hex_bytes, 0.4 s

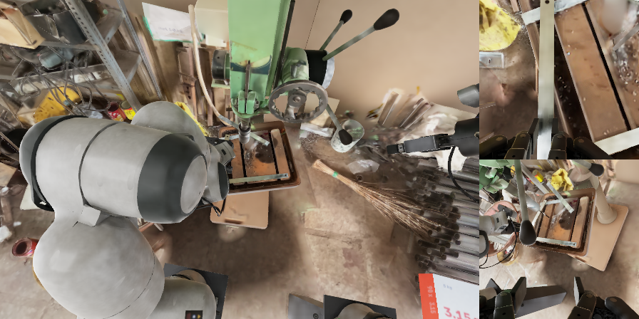R 387 482 268, -56 79 24, 82 48 31, 60. L -89 867 385, 6 95 29, 98 0 -22, 20. Camera 916, 0 90 45, 100 0 0

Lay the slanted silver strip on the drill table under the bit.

9BE715993AED6F16E653285BAC384F7F78027FCFFF
